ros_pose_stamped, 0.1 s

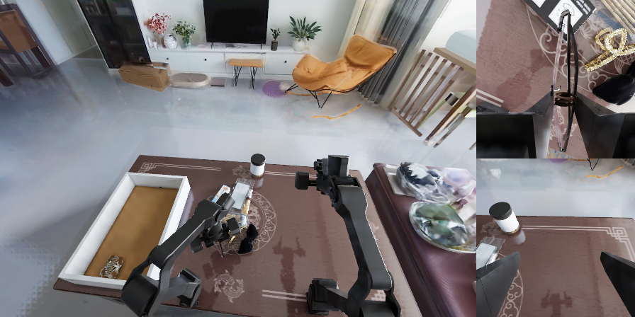R 357 -231 295, 77 0 -63, -2 -100 -2, 86. L 166 144 109, 0 0 -100, 45 -89 0, 17. Camera -128 35 888, 70 5 -72, 5 -100 -1
right_pose: {position: {x: 0.3573, y: -0.2313, z: 0.2948}, orientation: {x: -0.904, y: 0.011, z: -0.428, w: 0.003}}
right_gripper: {position: 0.0860}
left_pose: {position: {x: 0.1655, y: 0.1440, z: 0.1088}, orientation: {x: 0.973, y: 0.232, z: 0.001, w: 0.001}}
left_gripper: {position: 0.0167}

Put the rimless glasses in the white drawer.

right_pose: {position: {x: 0.3574, y: -0.2314, z: 0.2950}, orientation: {x: -0.903, y: 0.011, z: -0.429, w: 0.003}}
left_pose: {position: {x: 0.1948, y: 0.2053, z: 0.1365}, orientation: {x: 0.967, y: 0.255, z: 0.005, w: -0.004}}
left_gripper: {position: 0.0000}
